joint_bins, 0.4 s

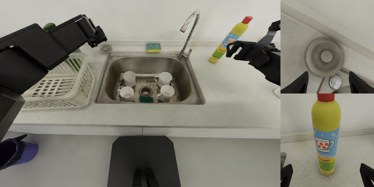R joints -41 73 56 -105 -81 -39 4, 622 -460 157, 95 -17 -28, -17 -98 0, 94. L joints 70 -29 -69 62 91 49 -36, 797 270 86, 64 4 -77, 36 -90 25, 58. Torso joints 78. Base. Camera 220 24 413, 51 -1 -86, -2 -100 0

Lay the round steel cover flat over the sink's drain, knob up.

124 121 128 141 131 132 129 243 131 150 115 107 117 159 136 146 128 128 128 128
